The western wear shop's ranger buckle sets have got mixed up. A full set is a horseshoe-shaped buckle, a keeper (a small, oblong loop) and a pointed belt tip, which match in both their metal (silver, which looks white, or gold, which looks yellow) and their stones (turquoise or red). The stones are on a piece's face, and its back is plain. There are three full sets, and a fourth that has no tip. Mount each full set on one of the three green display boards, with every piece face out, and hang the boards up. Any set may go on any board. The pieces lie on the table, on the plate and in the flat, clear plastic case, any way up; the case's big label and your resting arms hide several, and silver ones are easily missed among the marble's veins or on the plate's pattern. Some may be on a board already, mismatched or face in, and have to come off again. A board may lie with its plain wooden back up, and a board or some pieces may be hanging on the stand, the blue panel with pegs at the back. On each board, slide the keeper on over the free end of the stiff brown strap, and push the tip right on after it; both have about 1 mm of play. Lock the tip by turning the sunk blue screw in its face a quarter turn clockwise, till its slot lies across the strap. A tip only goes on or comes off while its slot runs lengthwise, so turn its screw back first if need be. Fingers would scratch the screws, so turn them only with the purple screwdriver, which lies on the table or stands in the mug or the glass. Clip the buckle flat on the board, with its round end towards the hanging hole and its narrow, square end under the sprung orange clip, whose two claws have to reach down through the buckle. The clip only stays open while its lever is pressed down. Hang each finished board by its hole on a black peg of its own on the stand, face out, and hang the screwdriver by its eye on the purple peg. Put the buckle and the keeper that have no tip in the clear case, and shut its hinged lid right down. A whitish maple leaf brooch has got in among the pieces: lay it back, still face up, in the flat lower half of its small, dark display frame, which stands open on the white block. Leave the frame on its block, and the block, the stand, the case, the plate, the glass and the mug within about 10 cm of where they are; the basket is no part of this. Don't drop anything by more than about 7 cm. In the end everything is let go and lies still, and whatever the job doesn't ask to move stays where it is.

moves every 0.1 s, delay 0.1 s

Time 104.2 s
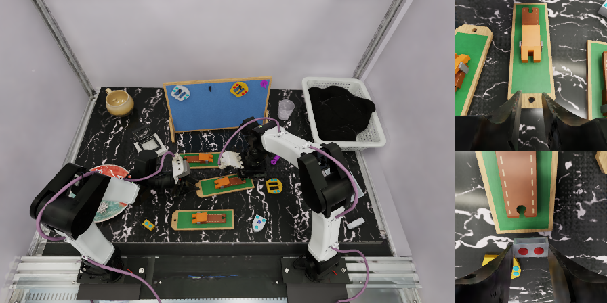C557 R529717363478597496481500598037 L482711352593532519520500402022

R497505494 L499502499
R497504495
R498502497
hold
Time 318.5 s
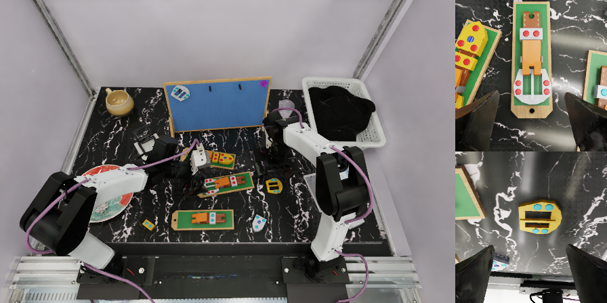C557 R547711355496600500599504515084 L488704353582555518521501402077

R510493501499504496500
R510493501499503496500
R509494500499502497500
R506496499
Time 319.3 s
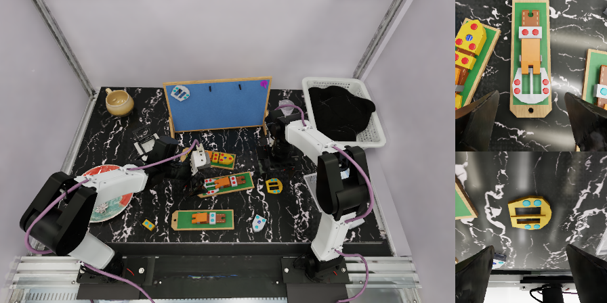C557 R550709356500600499599500511084 L488704353582555518521501402077

hold
R499505503502500501500
R498510505503500501500
R499519504503500501500
R500527502
R501530499
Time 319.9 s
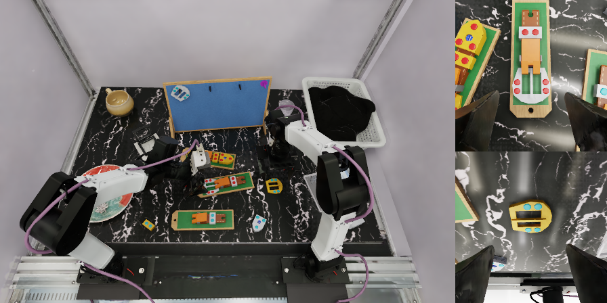C557 R550710356500600501599500511084 L488704353582555518521501402077

R501530499
R500526500
R500524500501500501500
R500520498500500500500
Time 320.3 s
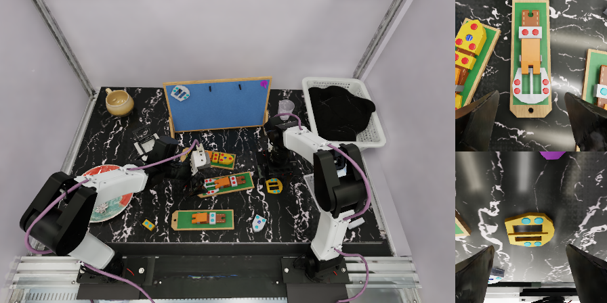C557 R550717355500600500599500511084 L488704353582555518521501402077

R501517497
R501513496
R501509497
R500507497
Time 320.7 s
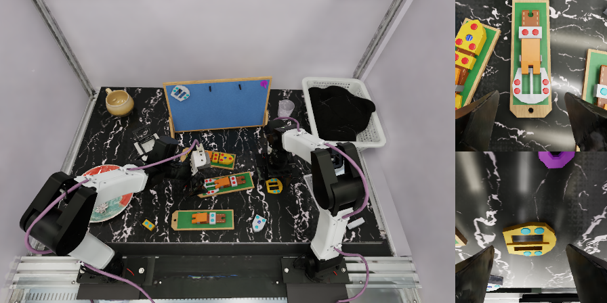C557 R550721355500600500599500511084 L488704353582555518521501402077

R501507497
R501507497
R501507496
R501505497
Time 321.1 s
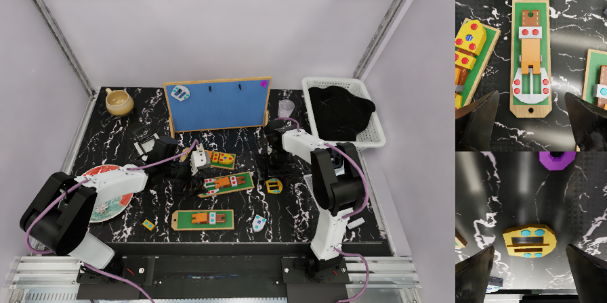C557 R550721355500600500599500511084 L488704353582555518521501402077

R500503499
hold
hold
hold
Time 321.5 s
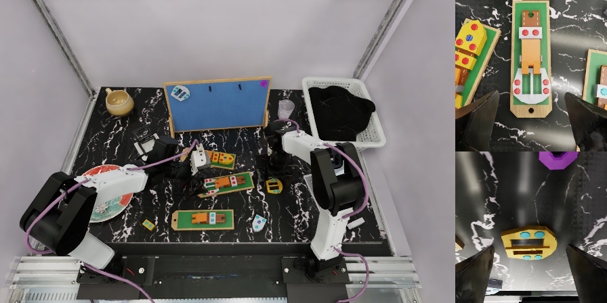C557 R550722355500600500599500511084 L488704353582555518521501402077

R500501499499500500463
R500500499499500500463
R500500499499500500473
R500499499499500500490
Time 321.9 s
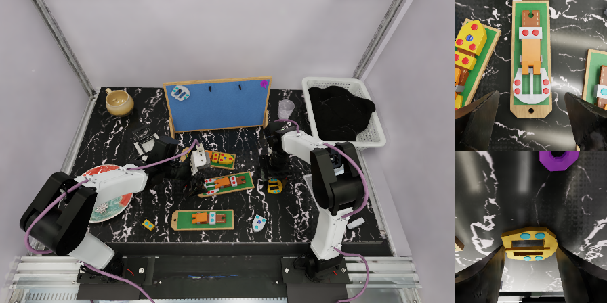C557 R550723355500600500599500511057 L488704353582555518521501402077

R500499499499500500490
R500499499499500500490
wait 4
R501493497498500500490
R502487493497500499490
R505474493496502499490
R507462495497505500490
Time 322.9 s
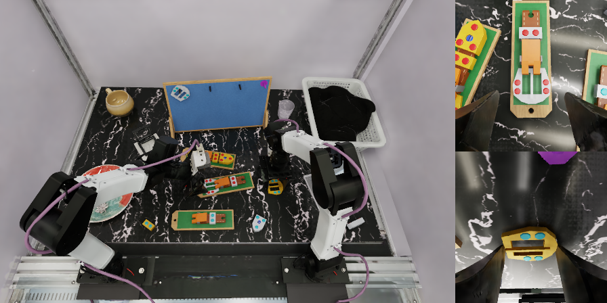C557 R551722353501600497599499511057 L488704353582555518521501402077

R519451500500516500490
R530445502503527500490
R543449501505539500490
R550457500506546500490
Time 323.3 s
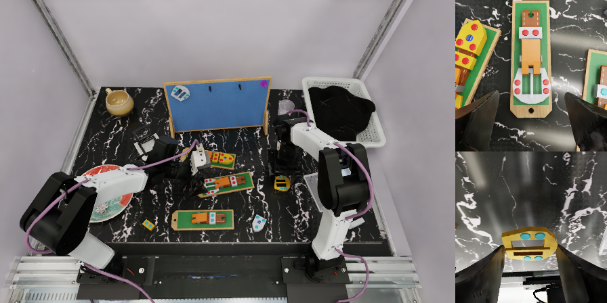C557 R557712354501600494600499495057 L488704353582555518521501402077

R552471495505551500490
R552480492505553500490
R550490489505553499490
R549496485504553499490
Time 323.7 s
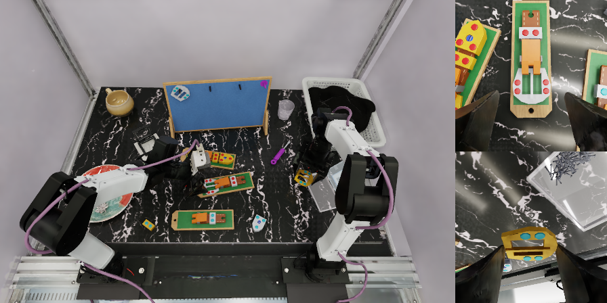C557 R576705353500600498584499446058 L488704353582555518521501402077

R545507486505551499490
R542515487505548498490
R531519487504539498490
R522518488503531498490
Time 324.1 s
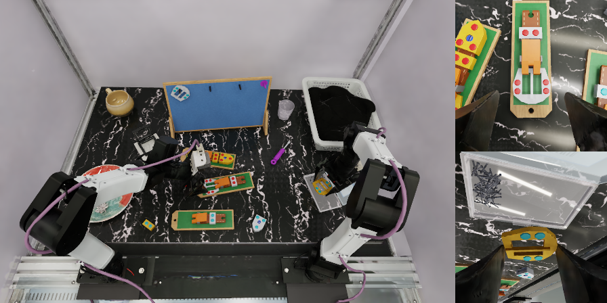C557 R590709345498600495546497411058 L488704353582555518521501402077

R512509496504519497490
R507501502505510497490
R503495506506504497490
R502494506506502497490
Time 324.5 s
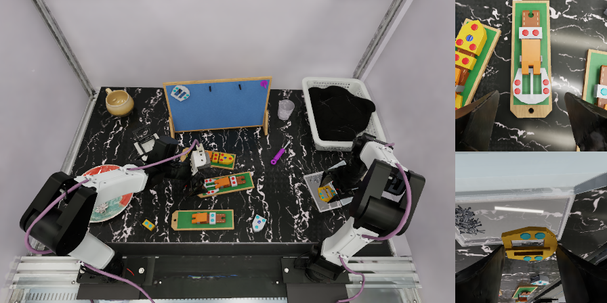C557 R594714342497600494527495404057 L488704353582555518521501402077

R502494504505501497490
R501494503505501497490
R501494502504500498490
R501497501
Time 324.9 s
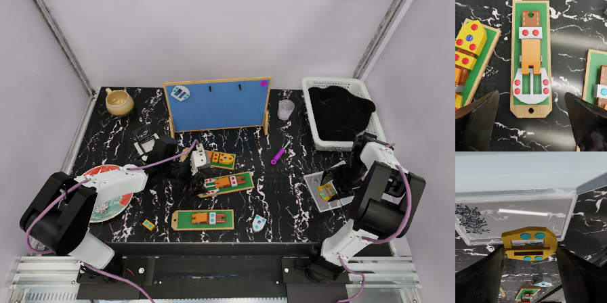C557 R595713343498600498526498403057 L488704353582555518521501402077

hold
hold
hold
hold
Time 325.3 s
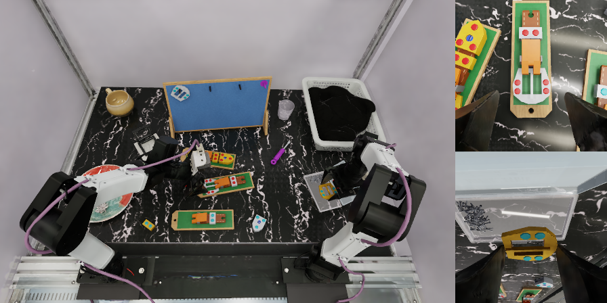C557 R595712344499600500525500403057 L488704353582555518521501402077

R500505500500500499490
R501509502
R501514501
R501517501
R501519500
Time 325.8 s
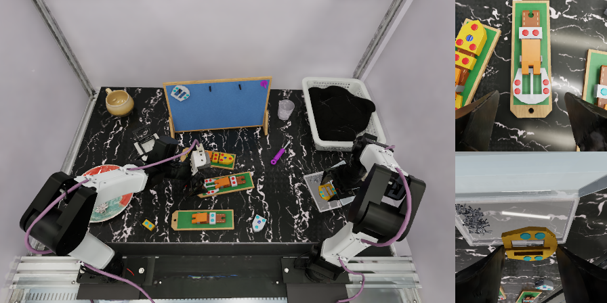C557 R595714344500600500525500403057 L488704353582555518521501402077

R500520499
R501519500
R501518500
R500515499499500500490
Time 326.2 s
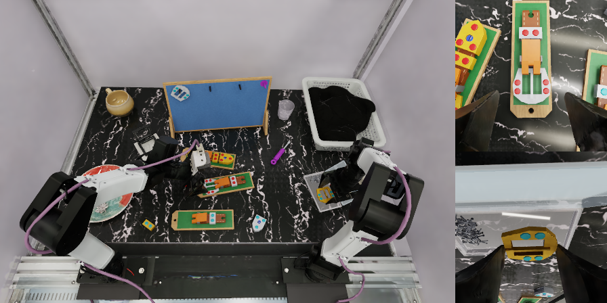C557 R594718343500600500525500403057 L488704353582555518521501402077

R500512498498500501490
R500509499
R500507499
R500505499
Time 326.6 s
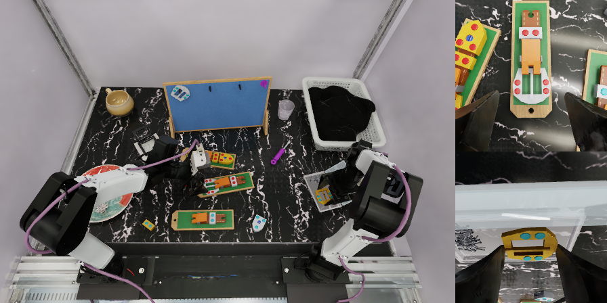C557 R594721343500600500525500403057 L488704353582555518521501402077

R500504499
R500504499
R500504499
R500504499
R501502500
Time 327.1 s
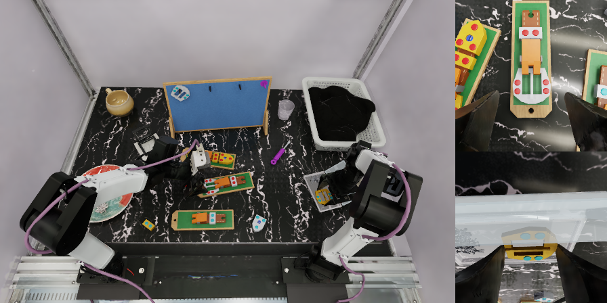C557 R594721342499600499525500403057 L488704353582555518521501402077

hold
hold
R501501500499499500514
R501501500499499499513
R501501500500499499511
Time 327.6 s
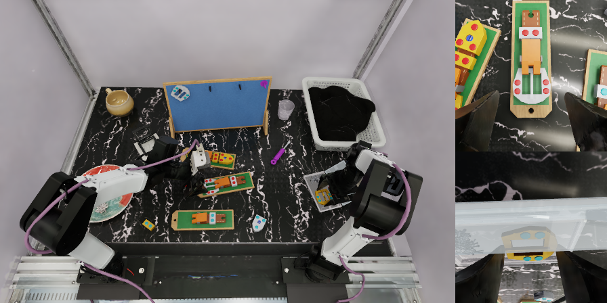C557 R594722342499600499525499403063 L488704353582555518521501402077

hold
hold
hold
hold
hold
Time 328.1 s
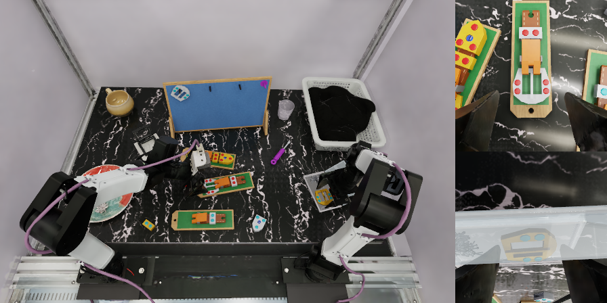C557 R595722342499600499525499403069 L488704353582555518521501402077

hold
hold
R497492495498500501500 L487501505497493503500
R495484490496500502500 L474502510495487507500
R495468489495500502500 L450496518492474510500
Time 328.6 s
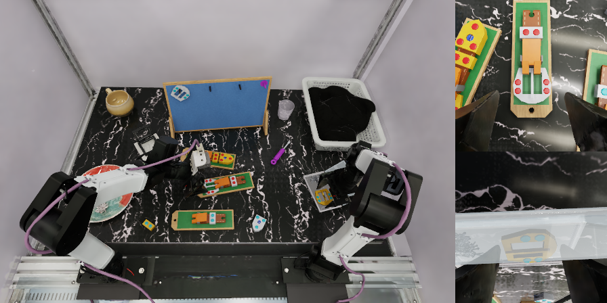C557 R595722342499600498525499403069 L487704353581555519522501403077

R495451490495500502500 L430490523489465512500
R496438504500496499500 L417483522488458511500
R495434514504493497500 L412481517487455511500
R477450532508480494500 L411481507487454510500
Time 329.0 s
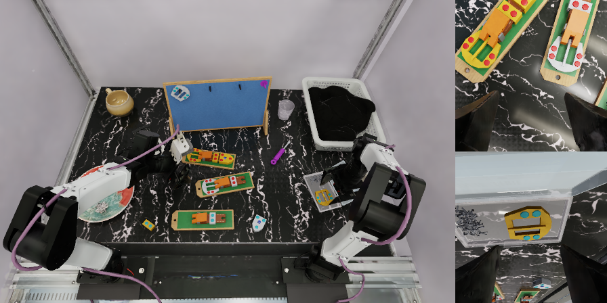C557 R595711343500600498526498403069 L467701361566564540553498415077

R460467548511468492500 L411480500487453509500
R441483554512460491478 L411480489487452508500
R433490555512458492478 L411480481487452507500
R430496551513460492484 L414480470488451507500
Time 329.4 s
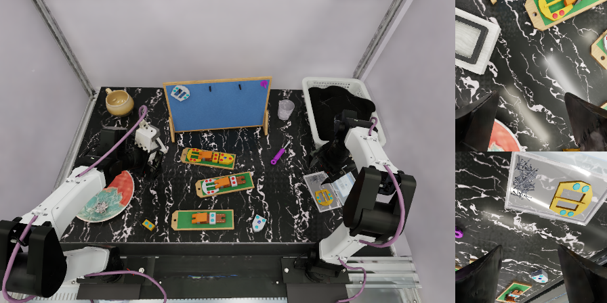C557 R582701357507599510556504417056 L440694362537572559586497449077

R427498548514461493500 L416481462488451506500
R423497541515462494500 L423481454489452505500
R420495538516464495500 L428480450491452504500
R420495531516466496500 L447482458494461502500
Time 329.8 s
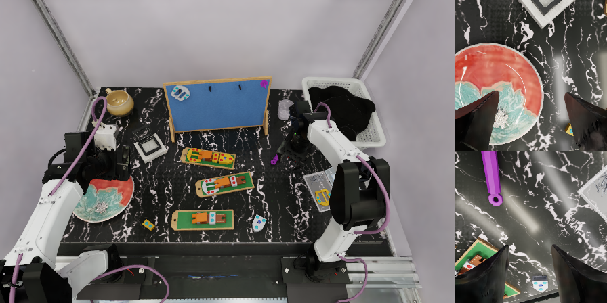C557 R557702368507597523585506448048 L415687352504577564600500495077

R421495526515469497500 L462483468497470501500
R419495519515470499500 L480490482498482500500
R416496514515470500500 L489494490498490500500
R413497506516470501500 L494497495498495500500
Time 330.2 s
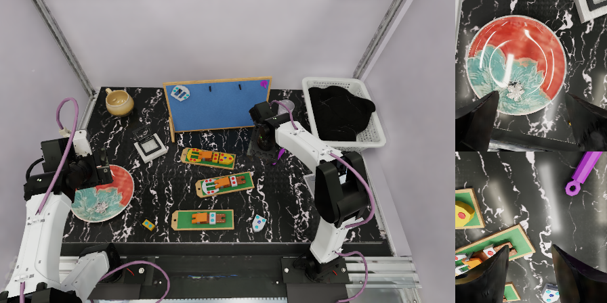C557 R532703372500594535598507481048 L405682344485577562597500522077

R411497501516471501500 L495496497498496500500
R411496495516472502500 L495496498499497501500
R411495491516473503500 L496495498
R414495485515473504500 L496496499
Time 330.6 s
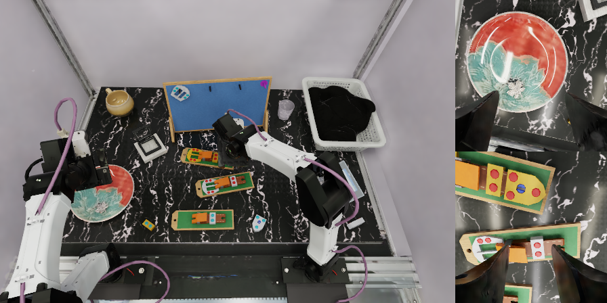C557 R506705368489590542599506514048 L404682343484578561597500525077

R415495480515474505500 L497498499
R417494474514475506500
R418494469514475507500
R420493463514476508500
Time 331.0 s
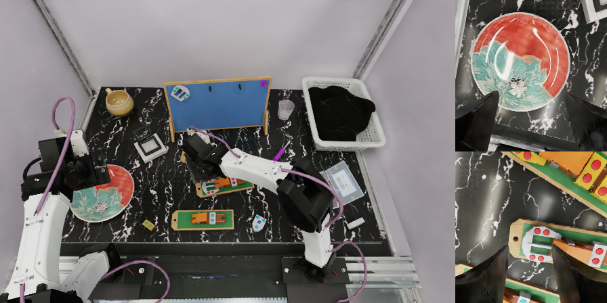C557 R482707357475585546591504542048 L403681343483578560596501526077

R421492459513476508500
R425491454513477509500
R427491451512477509500
R433491446511478509500
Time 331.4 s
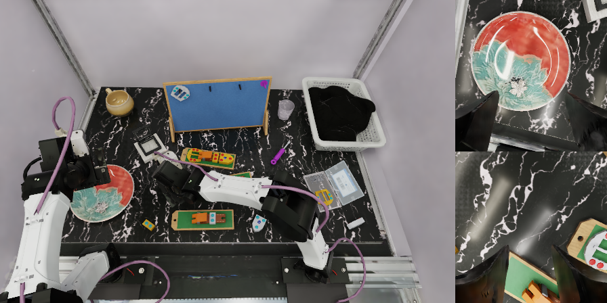C557 R462709341461580545577502564048 L403681342483578560596501526077

R437492444510479509500
R449492453508483508500
R461492464506487507500
R473490483504493507500
